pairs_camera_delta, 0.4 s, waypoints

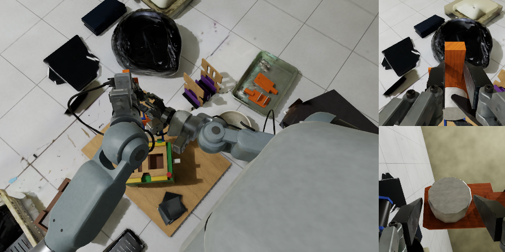R -184 -94 837, -86 -45 22, 5 -52 -86, 62. L -189 -145 773, -18 -63 76, 98 -12 13, 20. Camera 1200, 0 -31 -95

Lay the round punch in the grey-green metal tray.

R: position x=-9 y=-4 z=+1 rotation rx=+0.4 ry=-0.3 rz=+0.1 grip=-40 | L: position x=+0 y=+0 z=+0 rotation rx=+0.0 ry=+0.0 rz=+0.0 grip=-20
